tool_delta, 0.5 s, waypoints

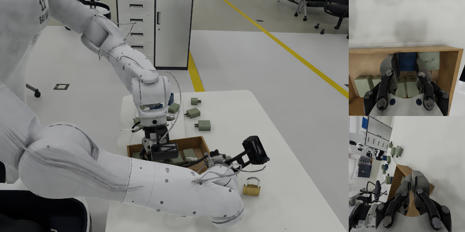R 133 540 589, 18 39 90, 44 79 -43, 0. L -46 583 572, 9 90 -42, -98 0 -21, 37. Camera 612, 0 55 83, 100 0 0

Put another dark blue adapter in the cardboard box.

R492505500499498501500 L499501500500500500515
